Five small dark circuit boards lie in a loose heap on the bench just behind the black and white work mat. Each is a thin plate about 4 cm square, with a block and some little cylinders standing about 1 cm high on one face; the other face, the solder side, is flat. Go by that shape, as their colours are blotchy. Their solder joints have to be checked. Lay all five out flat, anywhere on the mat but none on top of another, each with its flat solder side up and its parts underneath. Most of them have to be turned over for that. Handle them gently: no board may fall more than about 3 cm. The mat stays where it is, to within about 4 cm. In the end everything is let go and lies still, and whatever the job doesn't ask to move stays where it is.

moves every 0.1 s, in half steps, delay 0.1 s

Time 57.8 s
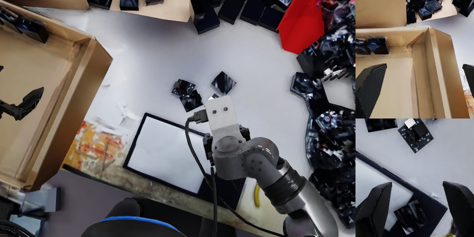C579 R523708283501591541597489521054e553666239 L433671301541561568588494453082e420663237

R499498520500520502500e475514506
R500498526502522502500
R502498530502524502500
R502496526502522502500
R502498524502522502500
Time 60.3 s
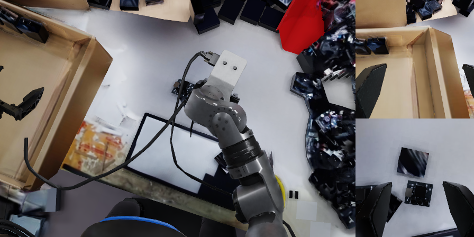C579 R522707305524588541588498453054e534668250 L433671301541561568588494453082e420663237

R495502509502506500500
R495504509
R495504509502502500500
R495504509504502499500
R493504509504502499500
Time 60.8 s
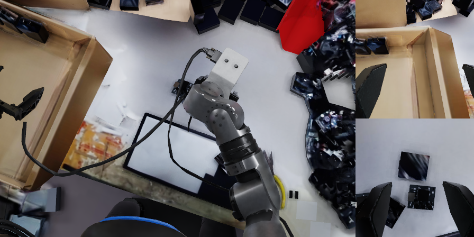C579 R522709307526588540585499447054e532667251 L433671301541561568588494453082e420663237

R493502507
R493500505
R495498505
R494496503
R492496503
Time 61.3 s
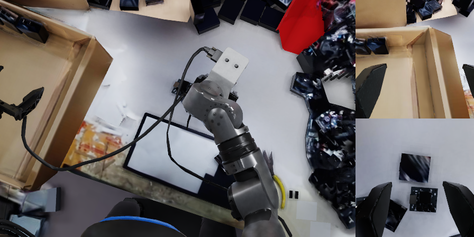C579 R522709307526588540584500445054e532667251 L433671301541561568588494453082e420663237

R492496503
R492496503
R492496503
R492496503
R494498503
R496498503
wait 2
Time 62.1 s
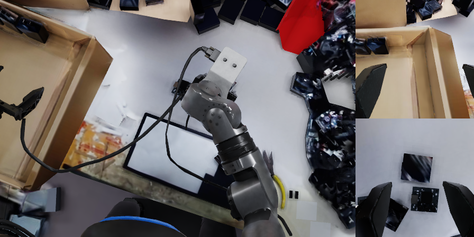C579 R522709308527587541584500446054e532667251 L433671301541561568588494453082e420663237

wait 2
R501508504
R505516505
R509524509
R512528510
R511524508498502498500
R511526506
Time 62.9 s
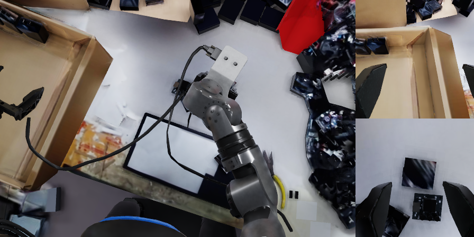C579 R522712310526587542585500447054e531666252 L433671301541561568588494453082e420663237

R511530508
R511526506
R511524506
R509522507
R509520505
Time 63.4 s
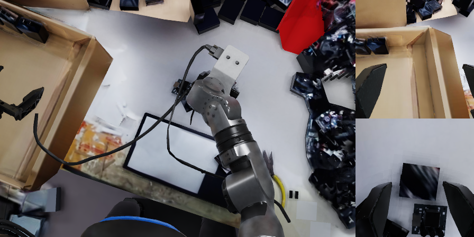C579 R524717312526587541584500446054e529664255 L433671301541561568588494453082e420663237

R510518502
R508512501
R506508499
R504504499500502498494
R502502500500500498494
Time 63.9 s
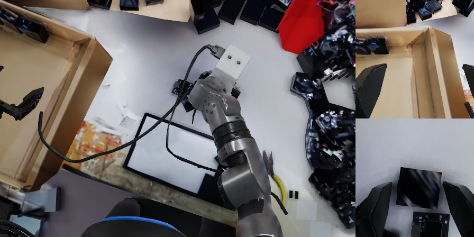C579 R525720313527587541584500446054e528662256 L433671301541561568588494453082e420663237

R502502500500500498487
R502502500500500500487
R504502499500500500487
R504502499500500500487
R504496499500500500494
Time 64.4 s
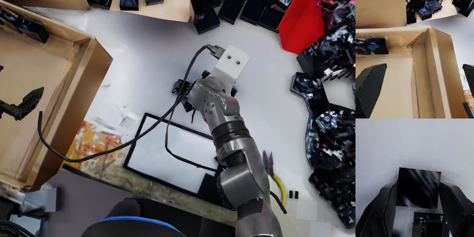C579 R525720313527587541584500446041e527662256 L433671301541561568588494453082e420663237

R504488499500500498494
R503476493498500498494
R502468488498502500504
R500460486
R496456486
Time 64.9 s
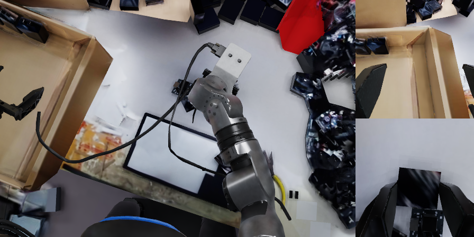C579 R525715312528587542584499446041e530663255 L433671301541561568588494453082e420663237

R498464486
R500472486
R500486490
R501494494
R503502495
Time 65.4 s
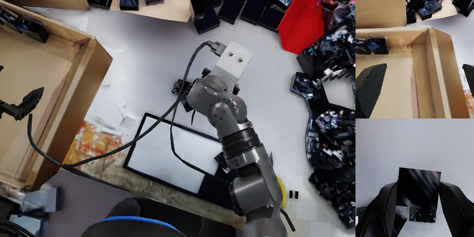C579 R524708311527586543584500446041e533665253 L433671301541561568588494453082e420663237

R503504495
R503504495
R503504495
R505504495
R503504495
R503504495
R503504495
R503504495
R505504495
R504504497
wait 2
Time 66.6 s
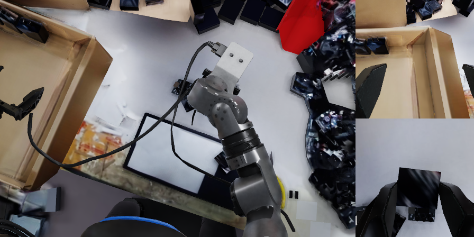C579 R525709310527587542584500446041e533665252 L433671301541561568588494453082e420663237

hold
R498496488498494500500
R493490479498486500500
R491488481500486500500
R487490480502484500500
R486496474500482500500
R483498470500478500500
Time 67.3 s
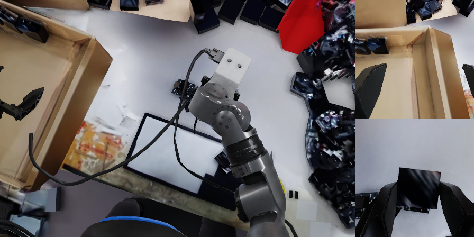C579 R523708306523587543588500453041e535667250 L433671301541561568588494453082e420663237

R487496478500482500500
R487498478500484500500
R486500474500484500500
R485502468500482500500
R488500475500486500500
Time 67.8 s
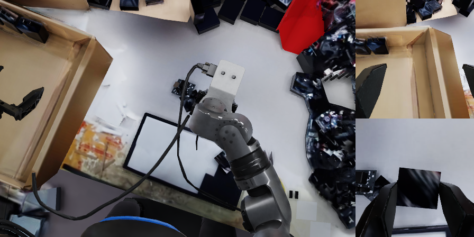C579 R521708300518587545593500464041e538670245 L433671301541561568588494453082e420663237

R486500476500486500500
R486502472498486500500
R485504466498484500500
R488504474500488500500
R488504474500488500500
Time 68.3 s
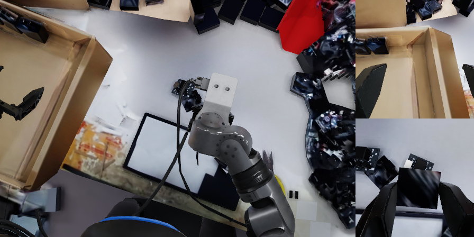C579 R518708295513587547597500474041e539672241 L433671301541561568588494453082e420663237

R488506472500488498500
R487506468498486498500
R488506475498488500500
R488506474498486500500
R487510470498486500500
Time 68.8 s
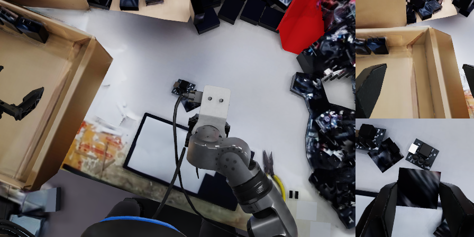C579 R516709289509587548599499483041e541674238 L433671301541561568588494453082e420663237

R485512466498484500500
R488508474500488502500
R488508475500486500500
R488512472500484500500
R487514468500482500500
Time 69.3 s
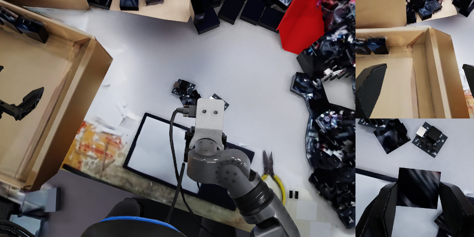C579 R514710284505588548600499492041e542675235 L433671301541561568588494453082e420663237

R490512473500486500500
R488512475500484500500
R488518474498482500500
R487522470498480500500
R490518475498484500500
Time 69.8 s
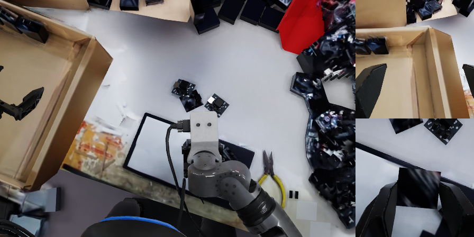C579 R511713278498588548600499505041e544675231 L433671301541561568588494453082e420663237

R491518481498488500500
R493522483498490500500
R496522484498494500500
R500522488
R501516492
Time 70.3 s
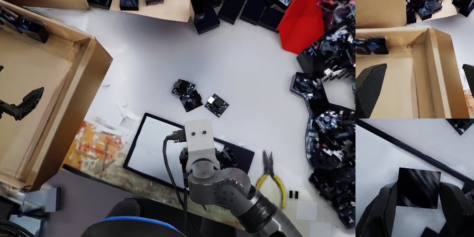C579 R510716276494588547599499514041e546675229 L433671301541561568588494453082e420663237

R501512494
R501508494498500500514
R501506494498500500511
R501504494498500500507
R501504494
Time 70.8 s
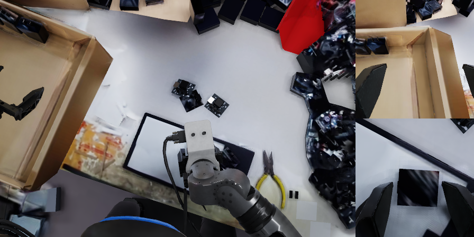C579 R510718275494588547599499514052e546675229 L433671301541561568588494453082e420663237

R501504494
R501504494
R503492493
R505480495
R511468504498486500500
R517464516500470502500
R517470522500466502495
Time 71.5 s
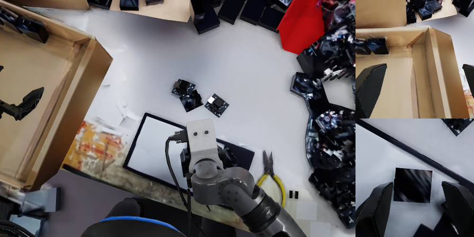C579 R512714276493588547598498519052e548674230 L433671301541561568588494453082e420663237

R511478519499470504495
R509484519499476504500
R510490515498484502500
R513492518498486502500
R518492524500484502500
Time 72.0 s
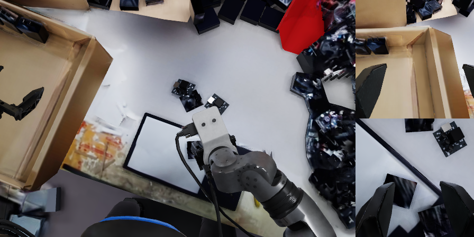C579 R515710280481588544592500538048e554667235 L433671301541561568588494453082e420663237

R525490529500482500500
R517492522500486500500
R517494522500486500500
R518496524500484500500
R523494529502482500500
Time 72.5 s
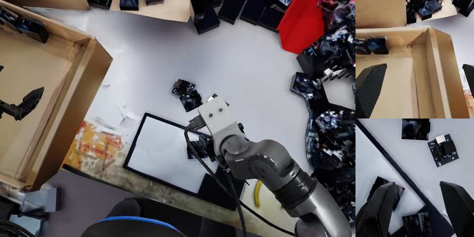C579 R518708284475588540586502550048e558662239 L433671301541561568588494453082e420663237

R518496524502486500500
R518498524502488500500
R516498524502488500500
R518496526502488500500
R516496524502488500500
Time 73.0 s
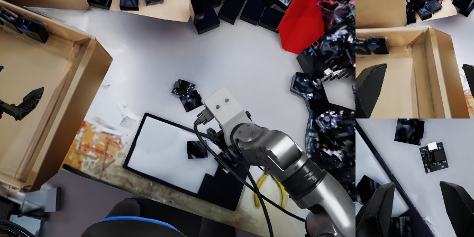C579 R521708288470588537580502560048e560657241 L433671301541561568588494453082e420663237

R516496524502490500500
R515496522504492499500
R515496520504492501500
R513496520504492501500
R511496523504490499500
